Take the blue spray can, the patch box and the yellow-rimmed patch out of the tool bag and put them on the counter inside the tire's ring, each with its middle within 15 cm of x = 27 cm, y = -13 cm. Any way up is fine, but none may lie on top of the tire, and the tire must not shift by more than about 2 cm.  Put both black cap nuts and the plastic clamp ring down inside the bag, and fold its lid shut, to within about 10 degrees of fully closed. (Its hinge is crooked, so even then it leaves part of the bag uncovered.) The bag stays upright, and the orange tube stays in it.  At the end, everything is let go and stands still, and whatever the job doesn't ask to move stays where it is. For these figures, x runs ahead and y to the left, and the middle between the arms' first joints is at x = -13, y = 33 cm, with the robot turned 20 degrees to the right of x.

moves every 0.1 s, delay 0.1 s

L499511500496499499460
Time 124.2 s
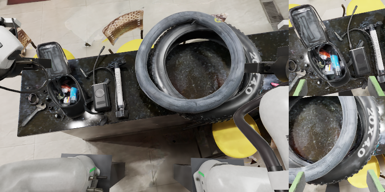C571 R588635320502589546600498499091e571589171 L408635324501589546600499499091e422589176

L497522500493497498460
L495535500488495496460
L493543501485494495467
L492546502483493494476
L492547502482493493486
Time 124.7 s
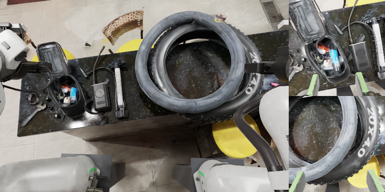C571 R588635320502589546600498499091e571589171 L407645323502593538600497502055e422585180

L493547503482492493495
L493546504482492493500
L493544505483492493500
L492543507483492493500
L492543508483492493500
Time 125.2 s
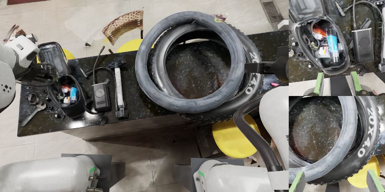C571 R588635320502589546600498499091e571589171 L405665321507598516599491512045e421574196

L491543509483492494500
L492544509483492494500
L494544509483492494500
L495532510488493496500
L496529511492495497500
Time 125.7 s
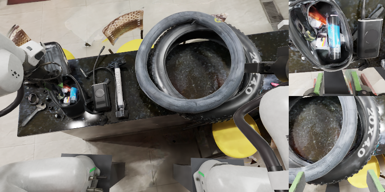C571 R588635320502589546600498499091e571589171 L404679321512599499597488520045e419566213

L498526510496496498500
L499524508498497498500
L500518507
L501516506
L503515505
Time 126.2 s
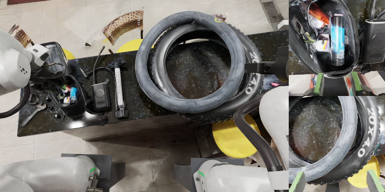C571 R588635320502589546600498499091e571589171 L403688322514599493596488525045e417564225

L504514504
L504514503
L503513503
L503512503
L503512503
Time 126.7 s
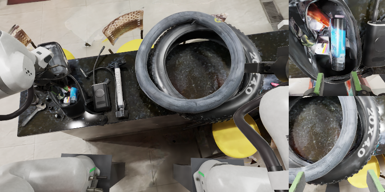C571 R588635320502589546600498499091e571589171 L403693322514599493596488525045e417563229

L503510503
L503508503
L502505503
L502503503
L502502503
